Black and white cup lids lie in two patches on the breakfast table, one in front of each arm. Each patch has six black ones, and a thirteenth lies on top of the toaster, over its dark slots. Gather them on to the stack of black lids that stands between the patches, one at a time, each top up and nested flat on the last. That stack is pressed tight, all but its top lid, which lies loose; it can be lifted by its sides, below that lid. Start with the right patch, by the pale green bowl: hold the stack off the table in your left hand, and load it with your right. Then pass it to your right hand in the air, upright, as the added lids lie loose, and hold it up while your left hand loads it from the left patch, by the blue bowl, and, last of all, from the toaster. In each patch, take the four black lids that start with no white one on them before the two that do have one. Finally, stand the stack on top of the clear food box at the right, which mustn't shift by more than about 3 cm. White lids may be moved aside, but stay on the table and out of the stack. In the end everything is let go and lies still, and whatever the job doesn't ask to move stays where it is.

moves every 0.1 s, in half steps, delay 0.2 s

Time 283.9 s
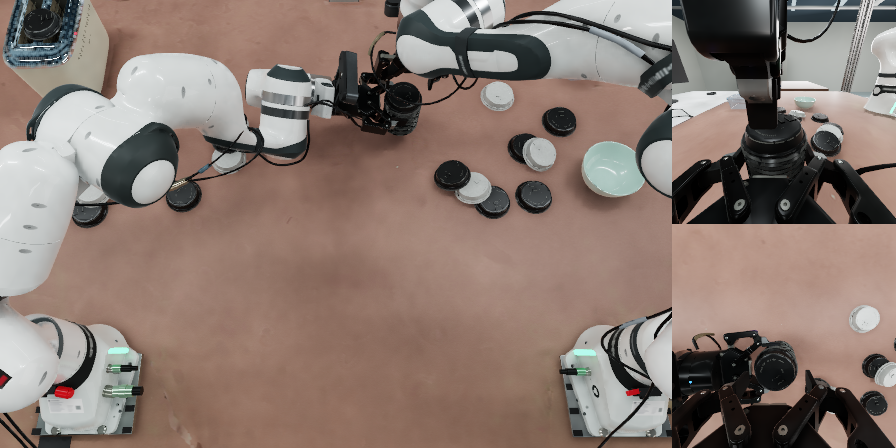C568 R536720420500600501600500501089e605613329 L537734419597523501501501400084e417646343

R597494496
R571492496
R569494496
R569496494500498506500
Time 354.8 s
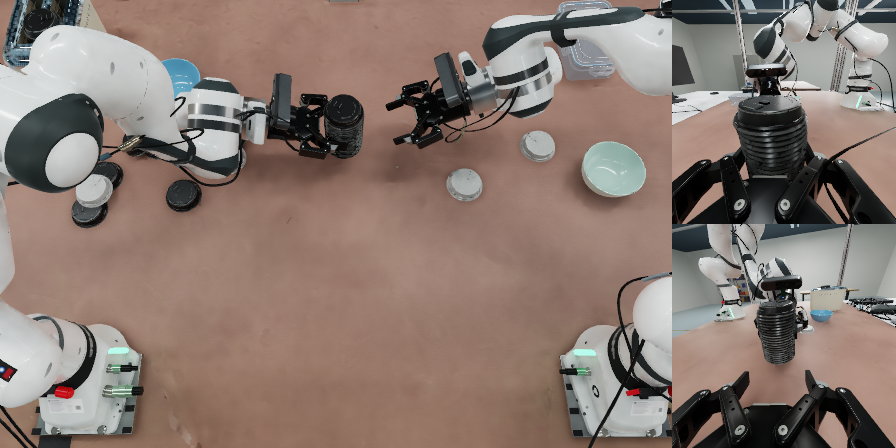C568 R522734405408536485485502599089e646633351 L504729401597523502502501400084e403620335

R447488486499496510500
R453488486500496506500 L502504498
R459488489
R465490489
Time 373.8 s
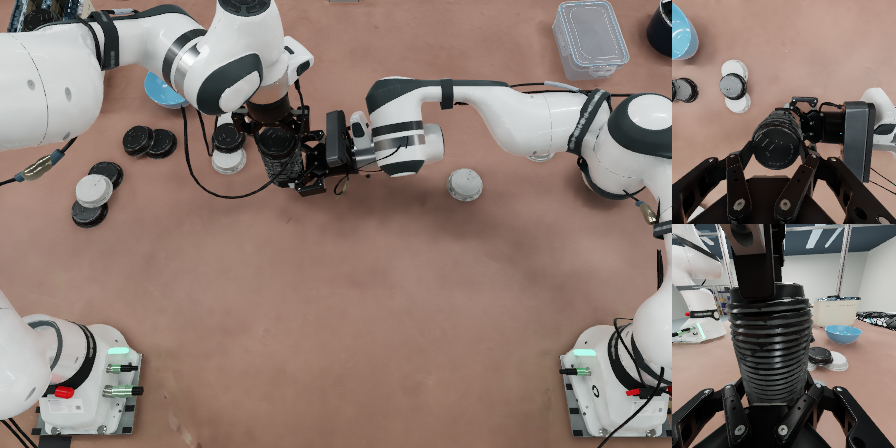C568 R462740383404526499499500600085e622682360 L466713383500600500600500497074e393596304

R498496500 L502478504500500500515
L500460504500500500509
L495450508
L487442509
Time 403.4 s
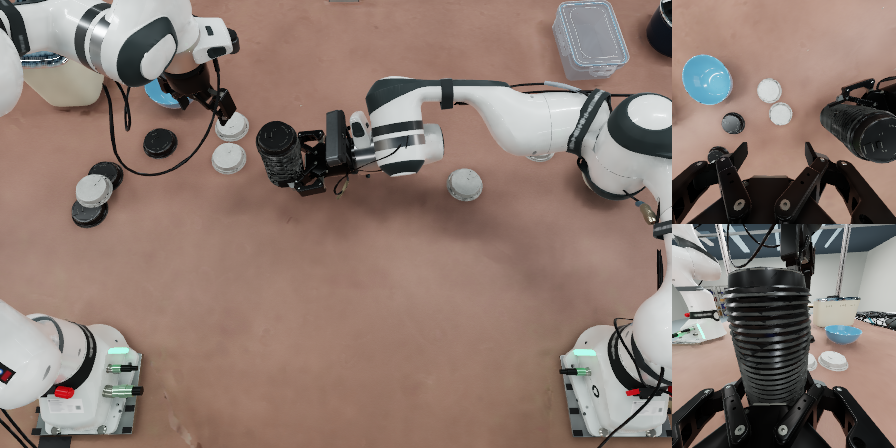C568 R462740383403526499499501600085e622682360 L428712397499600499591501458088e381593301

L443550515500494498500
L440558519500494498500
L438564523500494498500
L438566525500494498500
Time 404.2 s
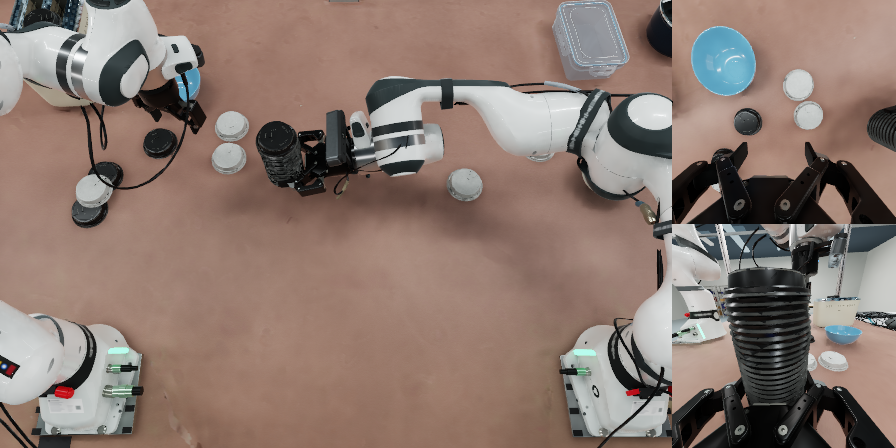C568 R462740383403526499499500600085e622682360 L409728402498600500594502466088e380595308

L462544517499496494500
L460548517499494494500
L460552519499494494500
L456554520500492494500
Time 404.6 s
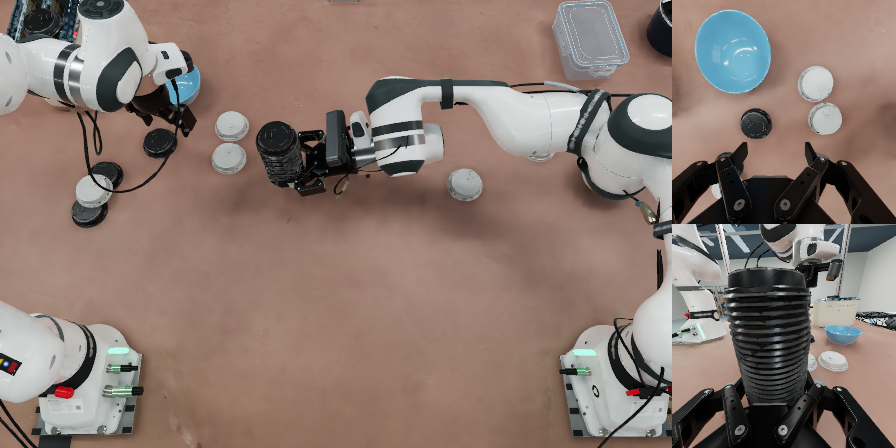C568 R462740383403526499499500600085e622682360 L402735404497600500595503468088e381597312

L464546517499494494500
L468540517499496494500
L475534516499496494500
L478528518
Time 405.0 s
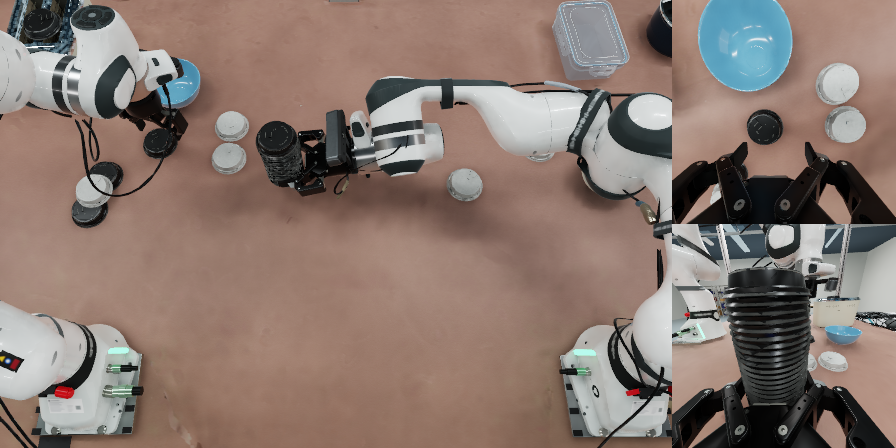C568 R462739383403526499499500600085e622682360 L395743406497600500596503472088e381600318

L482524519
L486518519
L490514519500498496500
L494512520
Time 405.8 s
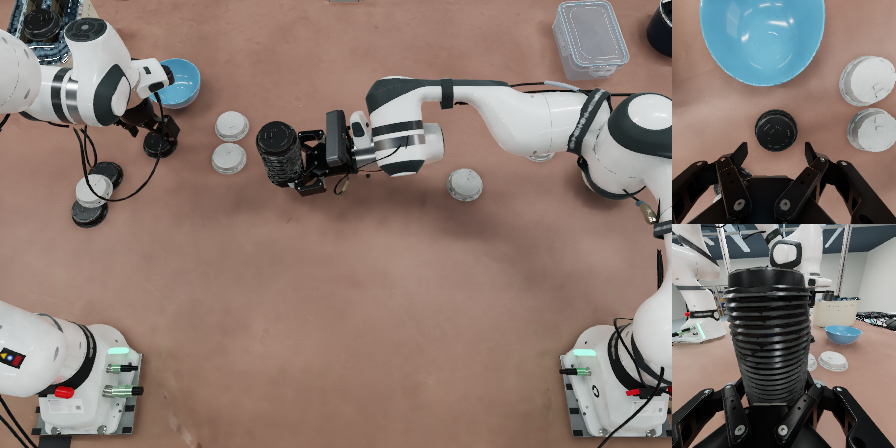C568 R462739383404526499499500600085e622682360 L387751407497600500597503474088e382603323

L501504518
L505500516
L509498517
L509496515
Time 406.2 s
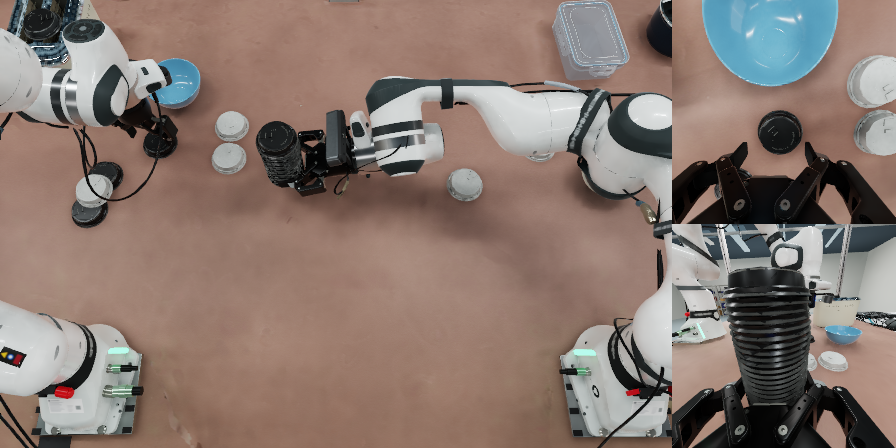C568 R462739383404526499499500600085e622682360 L385752408497600499597502475088e381604325

L509496515
L507498513
L505500506
L504502500
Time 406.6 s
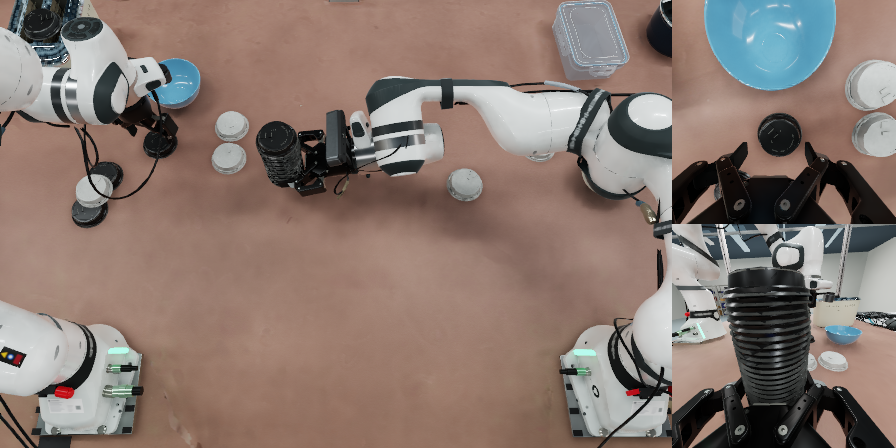C568 R462739383404526499499500600085e622682360 L386752409499600500597501475088e381604325

L504502496
L504500496
L502498496
hold
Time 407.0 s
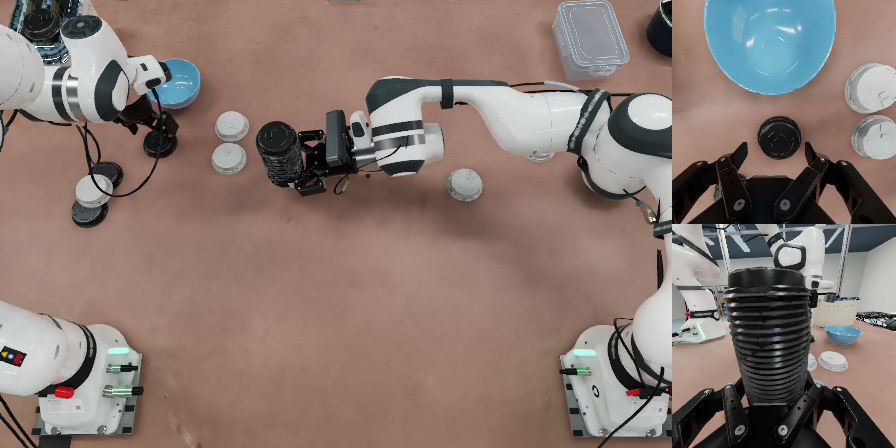C568 R462739383404526499499500600085e622682360 L386752410500600500597500475088e382604326

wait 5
L502512500
L504526500
L504536500
L502544502
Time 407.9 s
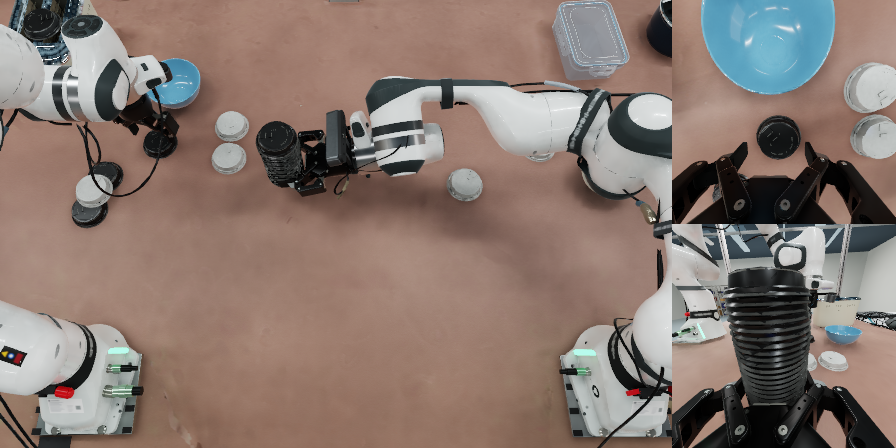C568 R462739383404526499499500600085e622682360 L387753410500600499597500475088e382605327

L499536508
L497526512
L497516514
L499510514
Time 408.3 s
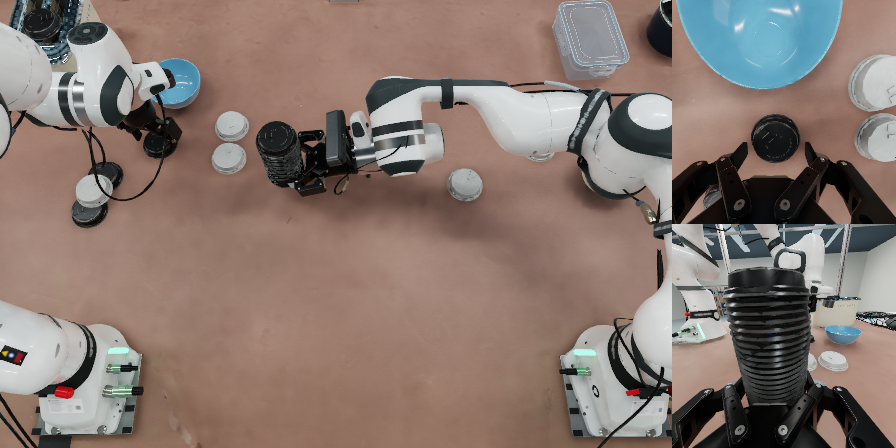C568 R462739383404526499499500600085e622682360 L387757408500600497597499475088e382606329

L499506512
L501506510
L499508508
L500506504
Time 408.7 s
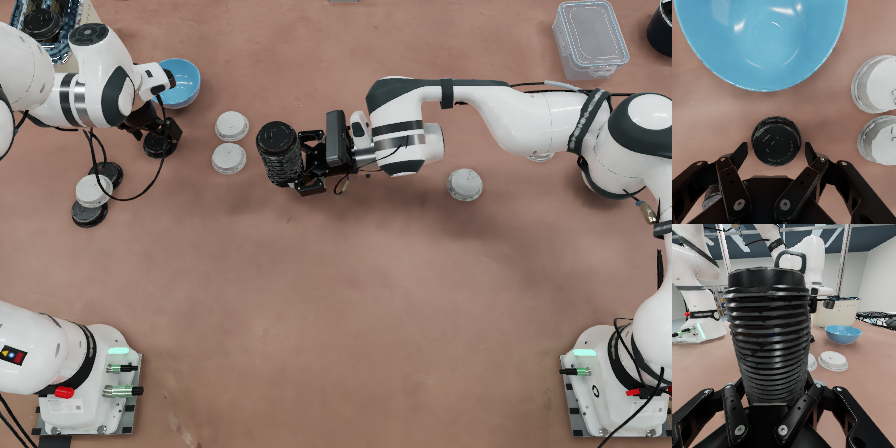C568 R462739383404526499499500600085e622682360 L387758409500600498597499475088e382607330

L500504502502500500460
L500500502502500500460
L500498500500500500460
L500498498500500500460
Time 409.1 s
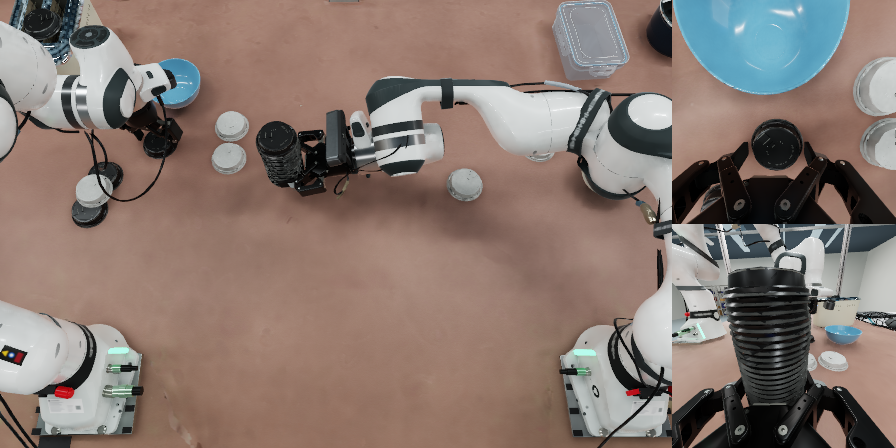C568 R462739383404526499499500600085e622682360 L387759410500600499597500475080e383608330

L500476498500500500460
L500454498500500500460
L508426495
L513400487
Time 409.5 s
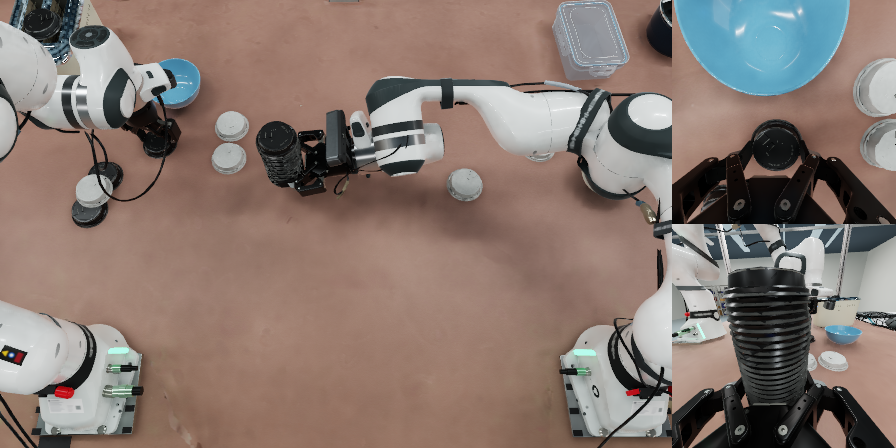C568 R462739383404526499499500600085e622682360 L387759410500600500597500475074e383608330

L532382475
L547372466
L570372454
L585376443498496506490
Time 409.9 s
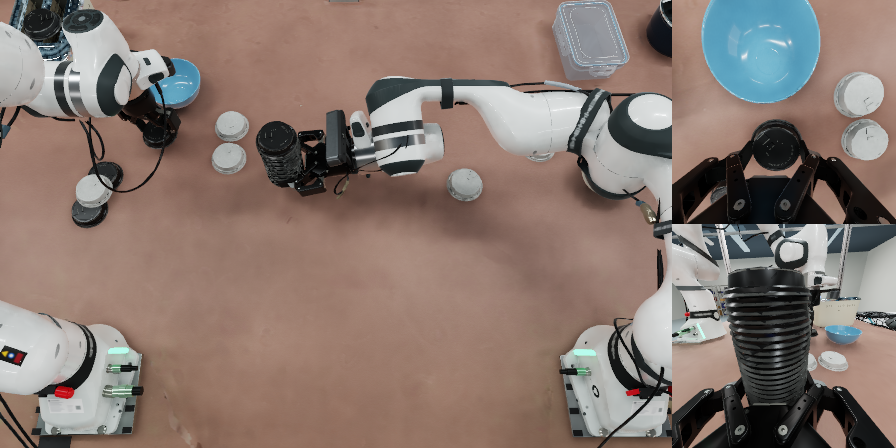C568 R462739383404526499499500600085e622682360 L391748412502600501597498475074e381603324

L596382436498496506490
L600386432498494506490
L602386430500494506490
L600386434500494506490
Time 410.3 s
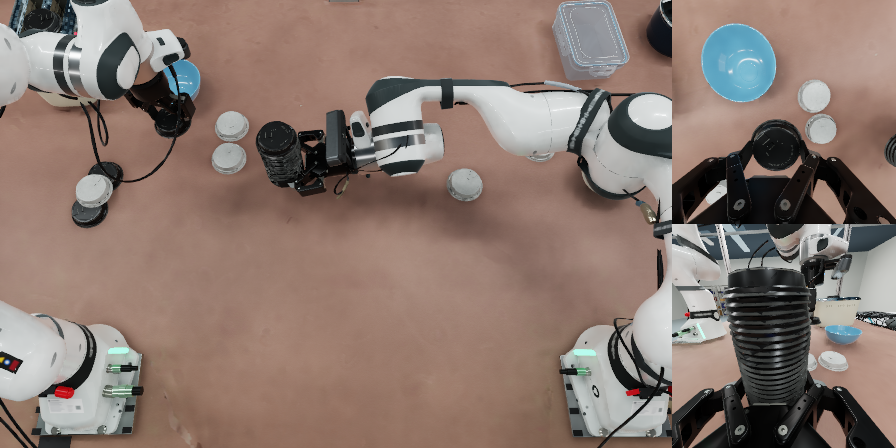C568 R462739383404526499499500600085e622682360 L406732408503600500597498475074e381597313

L597386438499496508490
L597384444499496508490
L595392448501494508490
L594400452501494508490
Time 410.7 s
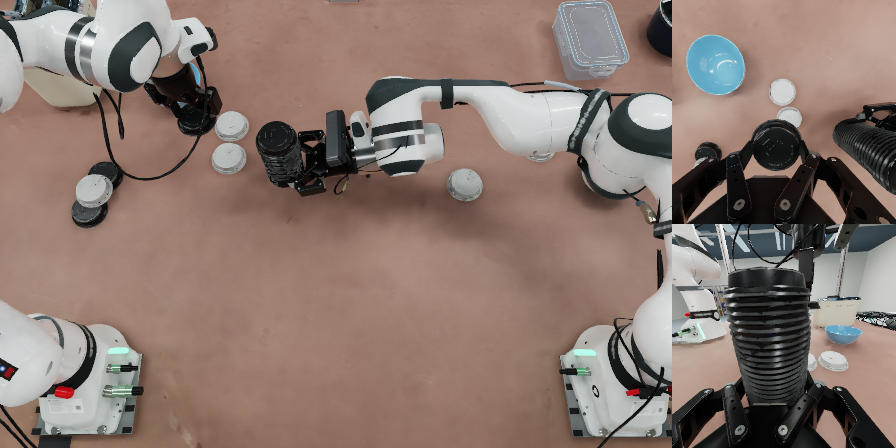C568 R462739383404526499499500600085e622682360 L424717400503600499597497476074e381594304

L586422457501494508490
L578442460501494510490
L553462470501494510490
L550478472501494510490
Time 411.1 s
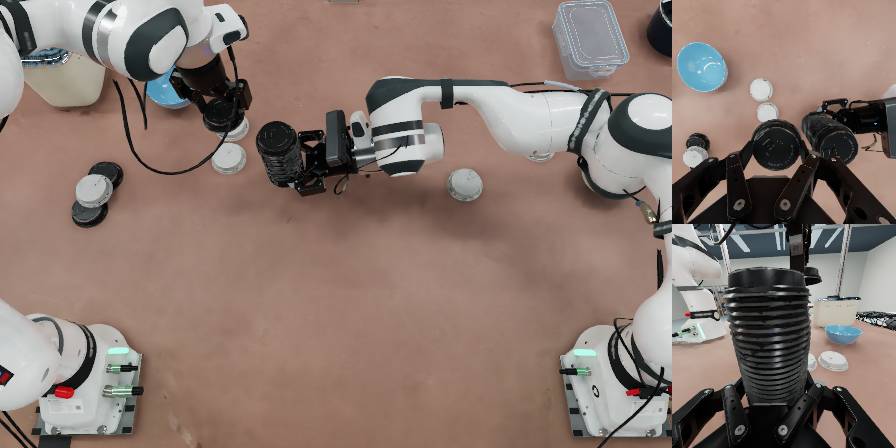C568 R462739383404526499499500600085e622682360 L442704393504600499597496476074e381593299

L554492474501494510490
L558500475501494510490
L544504484501494510490
L537510489501496510490
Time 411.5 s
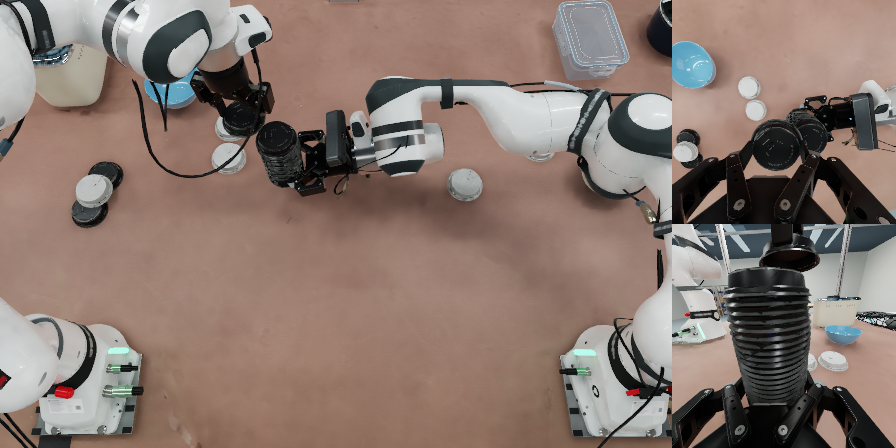C568 R462739383404526499499500600085e622682360 L453700388504600499597496477074e383593298

L529512494501496510490
L524512496501496510490
L524510498503494508490
L520508498503494508490
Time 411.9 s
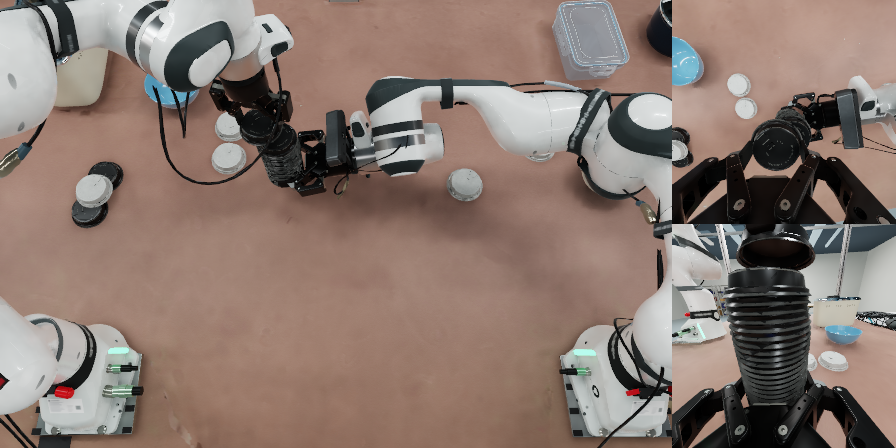C568 R462739383404526499499500600085e622682360 L460702385504600498597496477074e386594300

L516506501503494508490
L514506503503496508490
L512506503505496508490
L512506503505496508490
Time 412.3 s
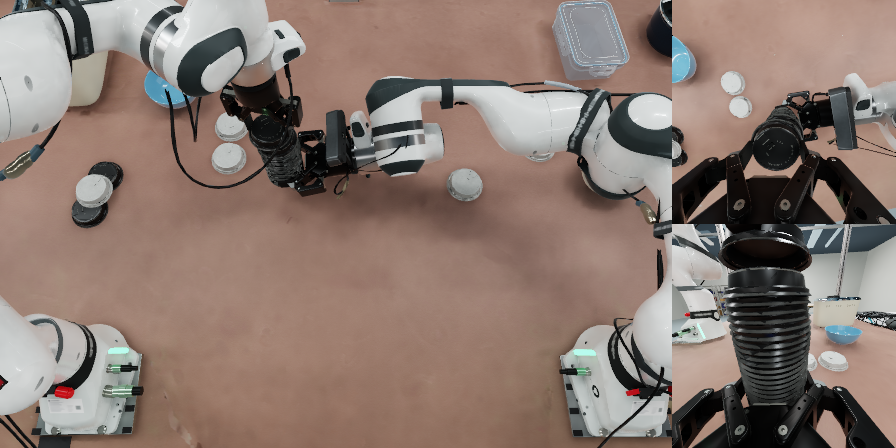C568 R462739383404526499499500600085e622682360 L464703383503600498597496477074e388594301

L512506503505496508490
L507502507505496506490
L501500508505496506490
L497498510505494506490
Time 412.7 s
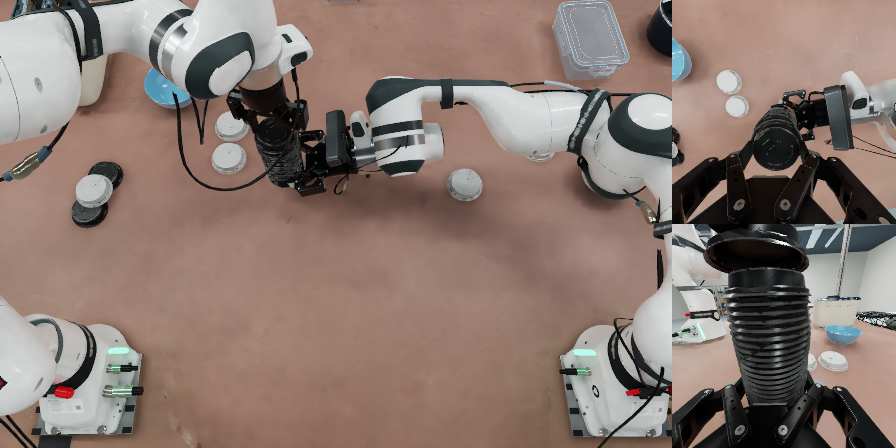C568 R462739383404526499499500600085e622682360 L467705382503600497597497477074e389595302

L495498510505494506490
L495498510505494506490
L495498510505496506490
L495498508505496506490
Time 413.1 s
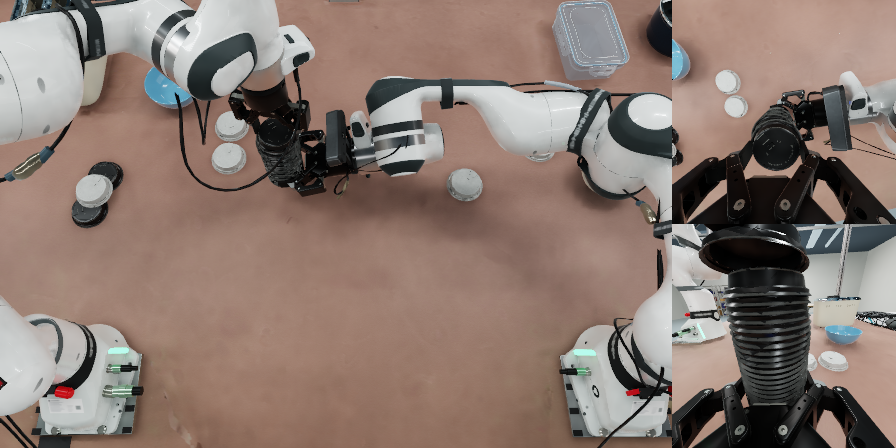C568 R462739383404526499499500600085e622682360 L467705382503600497597497477074e389595302

L498500506504498504490
L498500504
L498502502
L496500504
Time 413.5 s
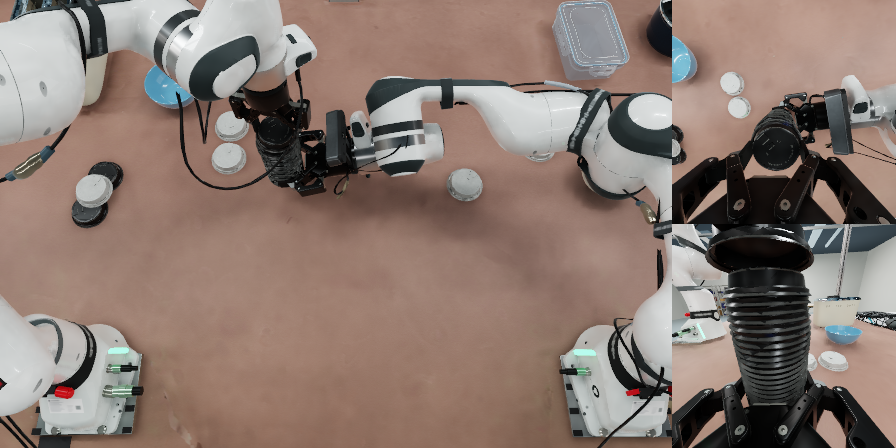C568 R462739383404526499499500600085e622682360 L467704383500600500598500479074e390595302

L496500502
hold
hold
hold
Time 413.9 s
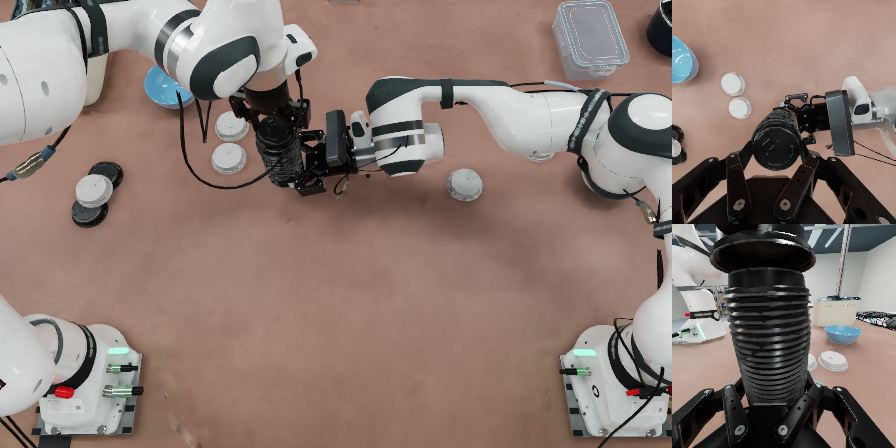C568 R462739383404526499499500600085e622682360 L467705384500600500598500480074e390595302

hold
L498508498
L496518498
L496526500
L496532500
L498526500
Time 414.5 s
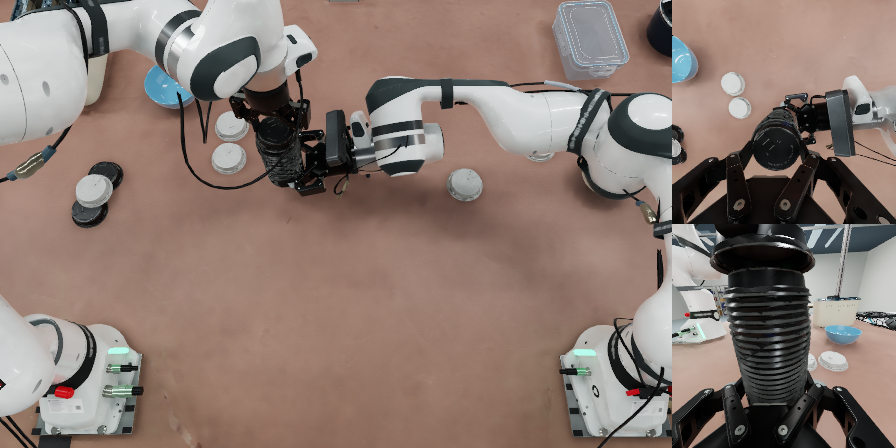C568 R462739383404526499499500600085e622682360 L467705384500600500598500480074e390595302

L498518500
L498510498
L496504498
L496504496
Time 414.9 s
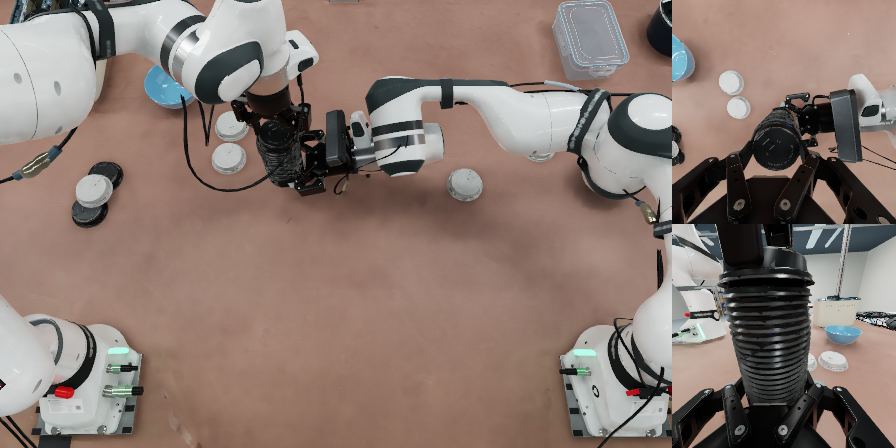C568 R462739383404526499499500600085e622682360 L467708384499600499598501480074e391596304

L494502496
L494500496
L494498496
L494494496500500500515
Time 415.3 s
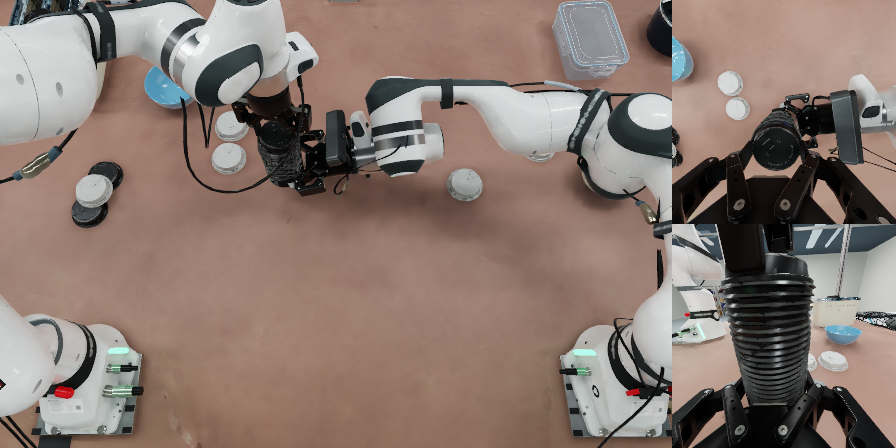C568 R462739383404526499499500600085e622682360 L467709384500600500598500480074e391596304

L494494496500500500515
L494474496500500500515
L494456498500500500509
L488448497
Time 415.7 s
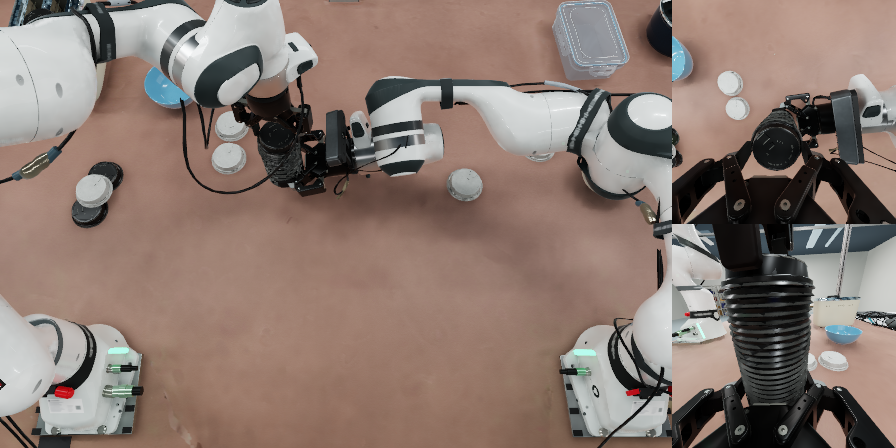C568 R462740383404526499499500600085e622682360 L467709384500600500598500480084e391596304

L480448496
L460460499
L444472499
L422486500
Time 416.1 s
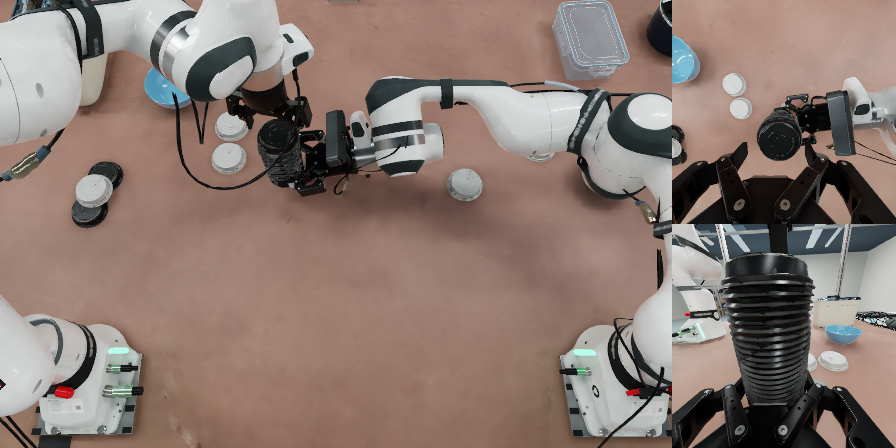C568 R462740383404526499499500600085e622682360 L466703384501600501598500480088e389594301

L406494498
L396496495
L416496493
L418498493
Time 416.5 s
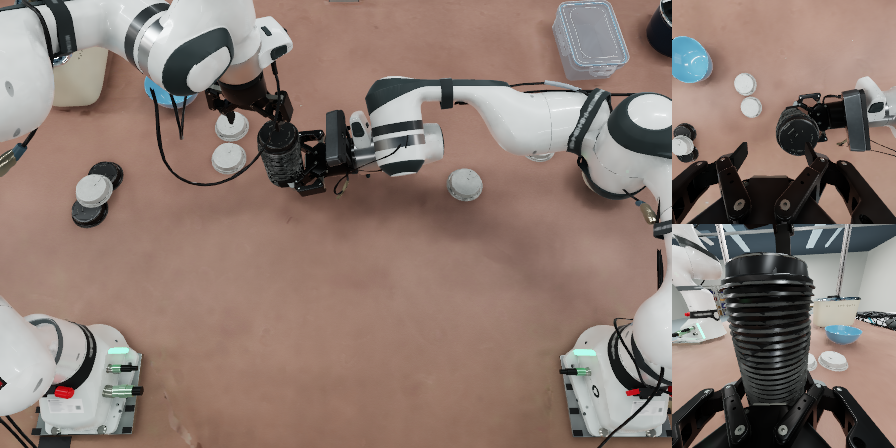C568 R462740383404526499499500600085e622682360 L456702385500600501598500480088e384593298

L418500495
L414504499
L407512502500500498500
L405518504
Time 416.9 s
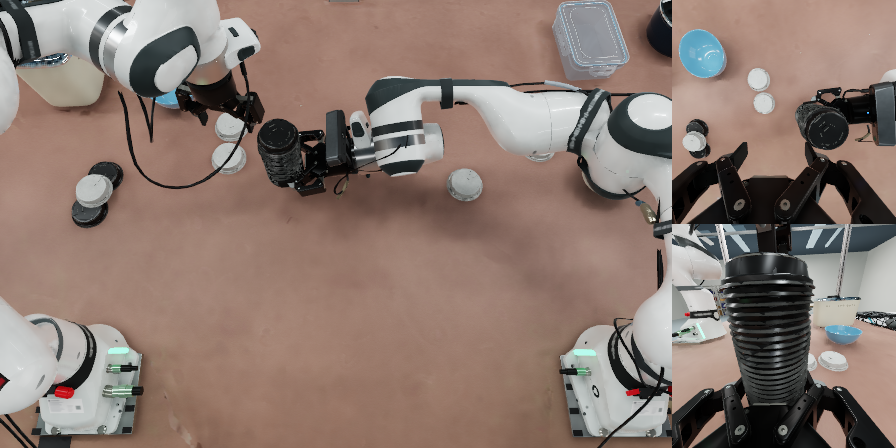C568 R462740383404526499499500600085e622682360 L443702384499600499598501480088e379591294

L407522502
L409530503502498500500
L413536503
L415540503
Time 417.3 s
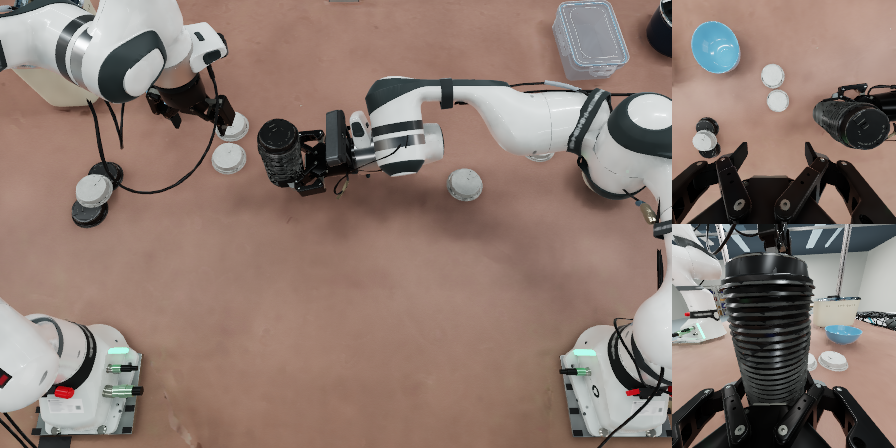C568 R462740383404526499499500600085e622682360 L429706385500600499598500481088e375591291

L417544503
L417544503
L417546505
L435532505
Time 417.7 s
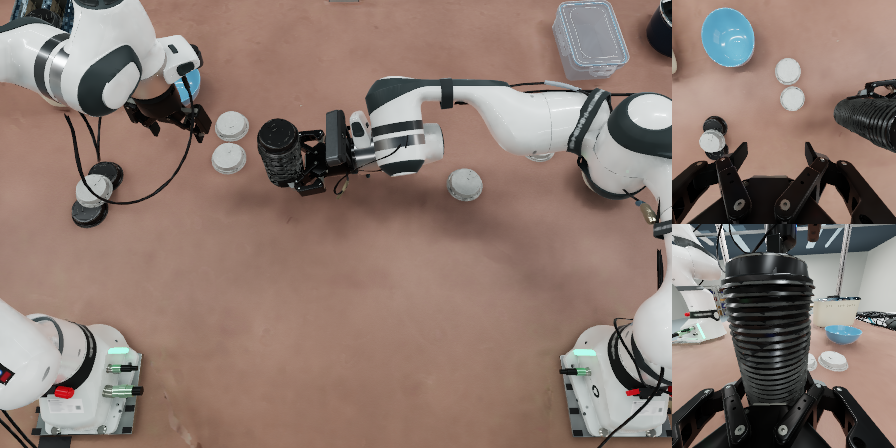C568 R462739383404526499499500600085e622682360 L416713385499600499598501481088e372590290

L435532507
L433536509
L425542510
L437536511
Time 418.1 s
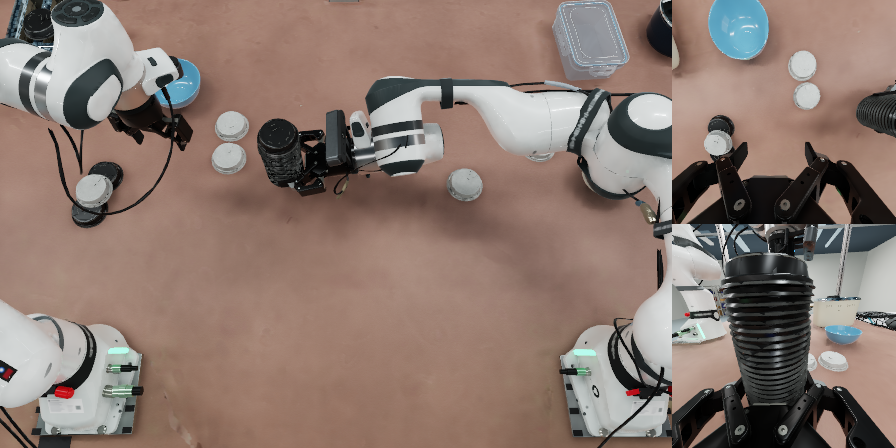C568 R462739383404526499499500600085e622682360 L406720385500600499598500481088e371590290

L433540510500498500500
L431546514
L422554518
L434548519
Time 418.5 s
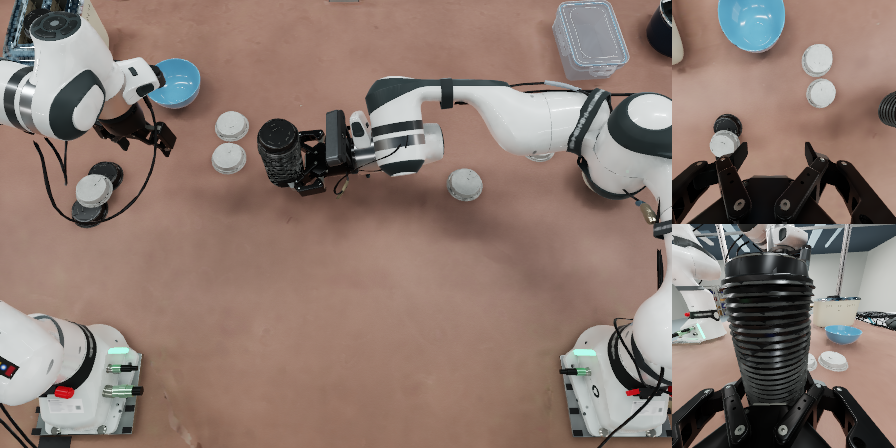C568 R462739383404526499499500600085e622682360 L396725384501600500598499482088e370590291

L432552518
L430554518
L420558519
L432550518
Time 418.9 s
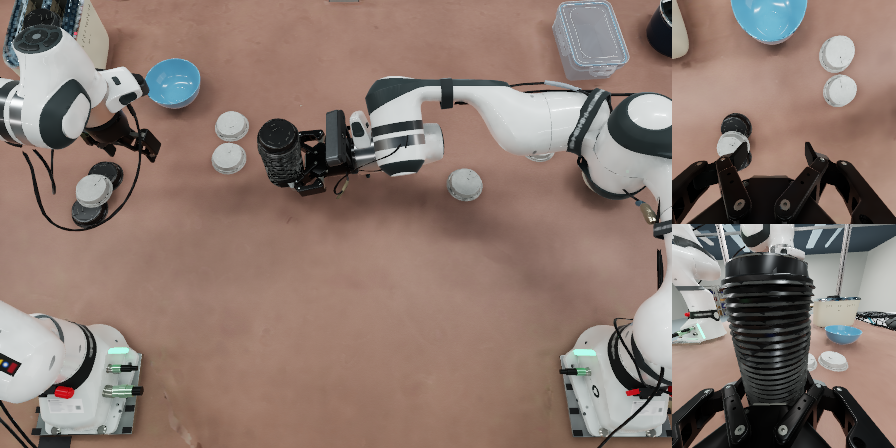C568 R462739383404526499499500600085e622682360 L386731384501600500598499482088e370591294

L430552516
L430554518498496500500
L426558518
L436552517
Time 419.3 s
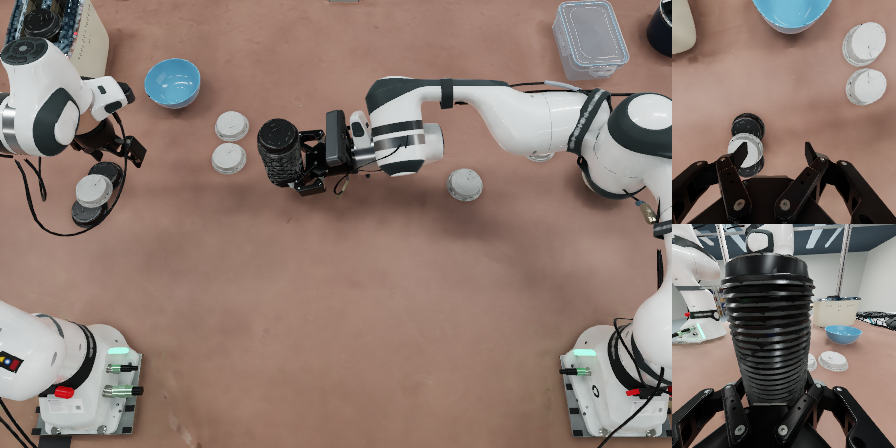C568 R462739383404526499499500600085e622682360 L376738385500600500598500481088e370592299

L441550515
L451544516
L454538518
L458534519
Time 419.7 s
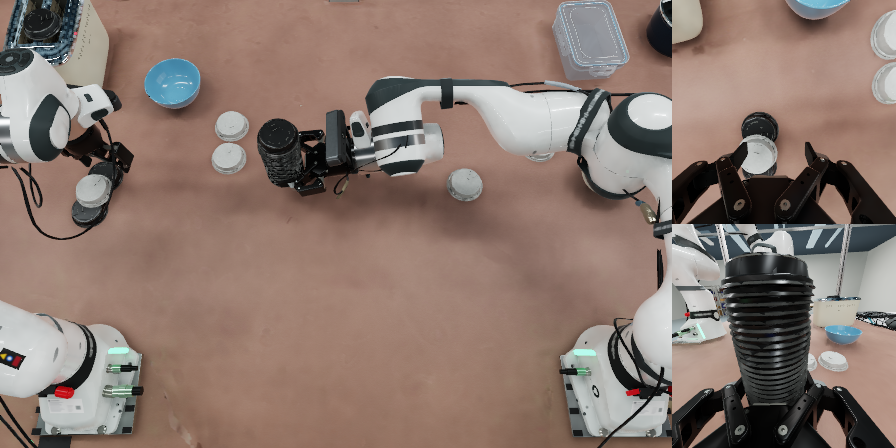C568 R462739383404526499499500600085e622682360 L367744385500600500598500482088e371593304

L462530521
L468526521
L472524522
L474522524
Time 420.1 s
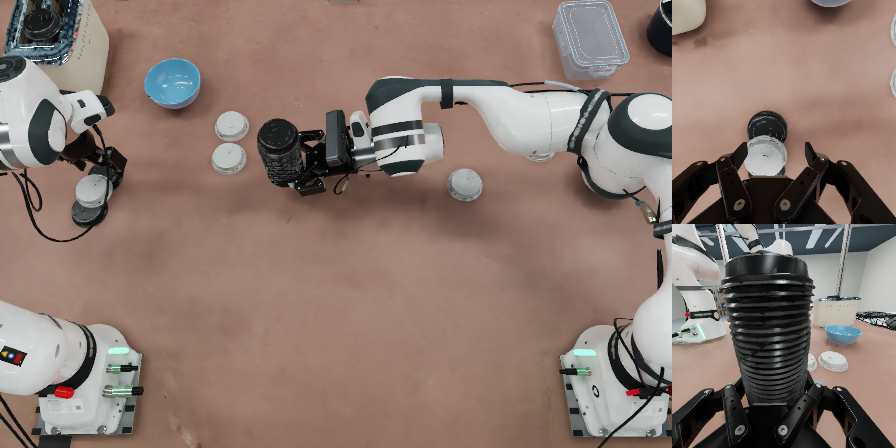C568 R462739383404526499499500600085e622682360 L362748384500600500598500482088e371595308

L474522524
L472522524
L476520524
L482516525
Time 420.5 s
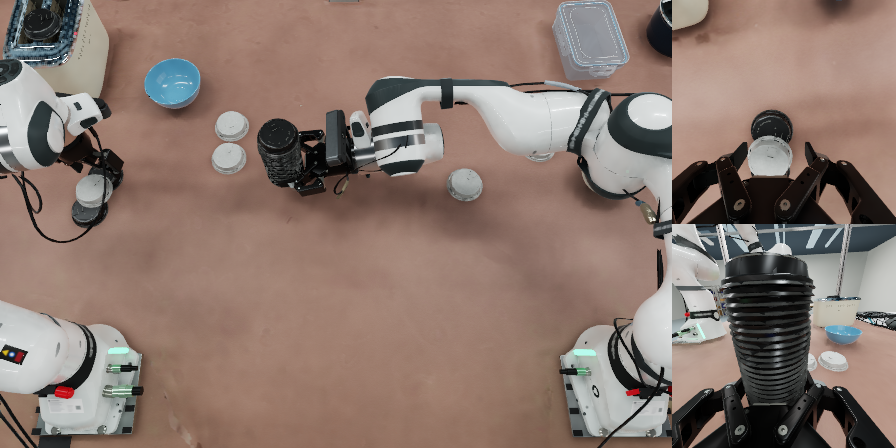C568 R462739383404526499499500600085e622682360 L359750384500600500598500482088e371595310

L488514525
L490512525
L492512523
L492512523
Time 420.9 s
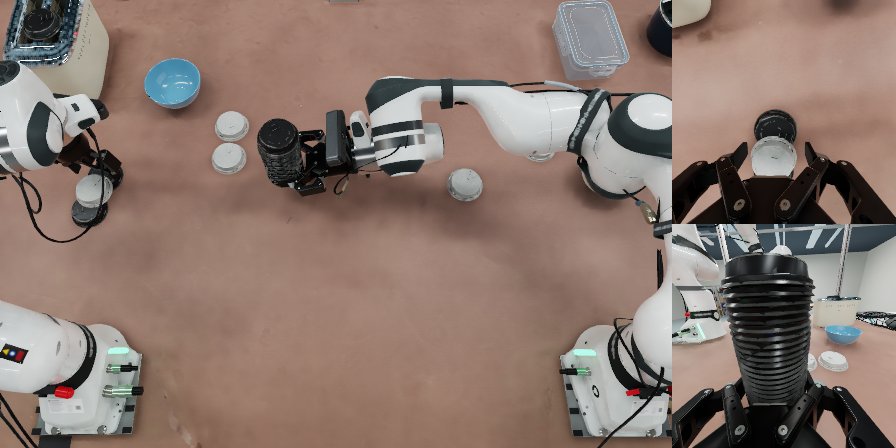C568 R462739383404526499499500600085e622682360 L358751384500600500598500482088e371596311

L492512519
L495510514
L499506508
hold
